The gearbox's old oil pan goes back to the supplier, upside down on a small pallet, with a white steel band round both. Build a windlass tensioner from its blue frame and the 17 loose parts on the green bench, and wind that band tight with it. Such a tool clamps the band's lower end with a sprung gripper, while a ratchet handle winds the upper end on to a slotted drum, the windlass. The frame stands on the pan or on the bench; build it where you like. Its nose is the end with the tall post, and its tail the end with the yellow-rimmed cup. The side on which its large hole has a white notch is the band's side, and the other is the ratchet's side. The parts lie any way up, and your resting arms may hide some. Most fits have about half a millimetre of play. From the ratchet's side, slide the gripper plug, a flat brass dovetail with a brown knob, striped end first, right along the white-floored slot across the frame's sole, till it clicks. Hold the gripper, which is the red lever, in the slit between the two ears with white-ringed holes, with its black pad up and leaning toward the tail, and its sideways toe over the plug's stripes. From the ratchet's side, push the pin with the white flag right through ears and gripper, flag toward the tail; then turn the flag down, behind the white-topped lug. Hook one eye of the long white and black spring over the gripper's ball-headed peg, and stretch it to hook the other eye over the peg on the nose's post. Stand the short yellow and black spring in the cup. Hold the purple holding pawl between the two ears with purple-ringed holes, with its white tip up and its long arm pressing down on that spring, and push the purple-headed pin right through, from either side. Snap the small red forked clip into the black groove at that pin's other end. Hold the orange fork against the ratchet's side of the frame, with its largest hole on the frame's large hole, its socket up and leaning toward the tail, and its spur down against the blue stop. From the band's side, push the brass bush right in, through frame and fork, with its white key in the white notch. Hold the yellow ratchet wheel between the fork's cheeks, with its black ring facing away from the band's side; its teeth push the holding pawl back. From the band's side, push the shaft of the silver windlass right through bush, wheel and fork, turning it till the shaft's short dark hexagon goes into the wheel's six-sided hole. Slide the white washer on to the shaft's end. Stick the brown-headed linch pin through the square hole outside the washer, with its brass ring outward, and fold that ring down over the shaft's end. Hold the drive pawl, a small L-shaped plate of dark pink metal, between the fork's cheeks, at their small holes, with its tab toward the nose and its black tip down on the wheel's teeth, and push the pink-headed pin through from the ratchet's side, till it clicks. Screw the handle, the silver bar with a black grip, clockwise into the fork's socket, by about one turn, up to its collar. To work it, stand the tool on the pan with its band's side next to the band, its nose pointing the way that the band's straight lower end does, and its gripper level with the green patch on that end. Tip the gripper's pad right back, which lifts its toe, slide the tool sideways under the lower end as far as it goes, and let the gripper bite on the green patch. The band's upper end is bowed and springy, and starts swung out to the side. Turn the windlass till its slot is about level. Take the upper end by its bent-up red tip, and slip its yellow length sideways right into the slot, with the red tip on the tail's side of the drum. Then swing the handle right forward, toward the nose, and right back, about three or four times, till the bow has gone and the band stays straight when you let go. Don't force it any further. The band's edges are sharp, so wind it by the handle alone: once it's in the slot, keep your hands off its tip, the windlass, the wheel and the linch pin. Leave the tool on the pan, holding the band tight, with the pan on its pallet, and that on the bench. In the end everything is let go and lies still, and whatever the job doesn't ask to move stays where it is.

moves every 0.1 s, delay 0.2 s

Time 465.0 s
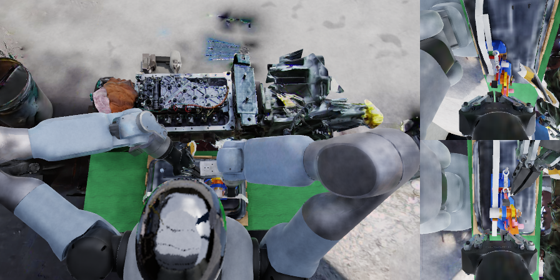C567 R522759315500600500500500600026e568613284 L501750322558577474516520597013e375663315

R532482492502501510500e536509434 L533475509503500505507e550447508
R529487492501501509500e526511443 L526482513504499506500
R532491493501502508500 L529488511503499504500
R533495493502501510500 L534491510502498501500e541473503
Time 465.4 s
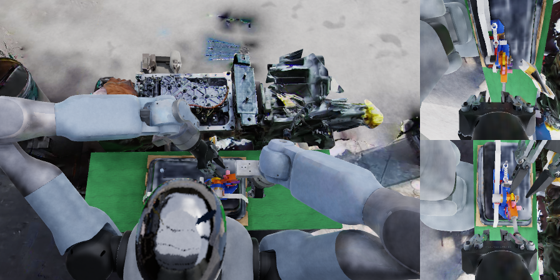C567 R536750312486599501500499600026e586615257 L515740325550584477514519597036e395646323

R531497493502501510500 L533494508e541471499
R531501495502502510500 L529506508502498498500
R533505496501502510500 L529515506502498496500
R531506496501502509500 L524519500500498496500e523503511
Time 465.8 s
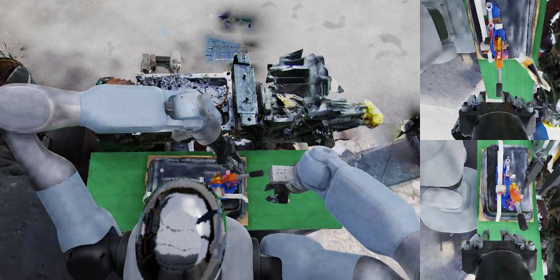C567 R549750309473596502499498600026e595622240 L528737328551583480512516598036e409638326

R521504499501502505500 L516512499e517499505
R516505499501502504500 L507510501
R515506499501501505500 L507508500
R515506499501501505500 L506509498500500499500
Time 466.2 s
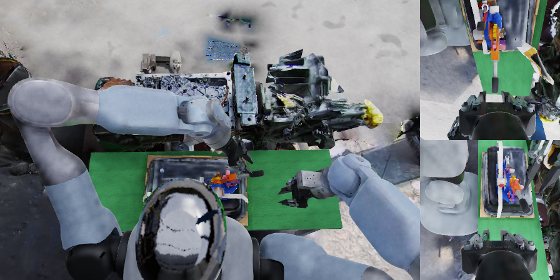C567 R558752307464593503501497600026e598627234 L535742329555582481511515598036e416639329

R513505500501501504500 L504508498
R511504500501501503500 L502507498
R509503501 L502506497
R507502501501501502500 L502505498
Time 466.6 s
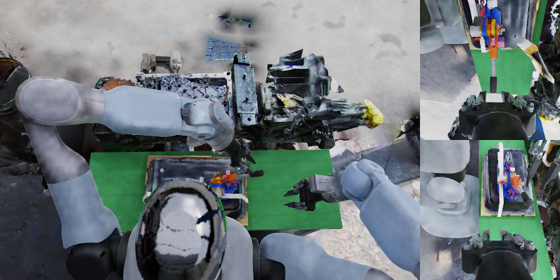C567 R562755306459591503501497600026e600629233 L538745328556581482511515598036e417640331

R506502501 L502505499
R507502501501500502500 L502504500
R506501502 L502504500500499499500
R506501501 L502504499e498507504
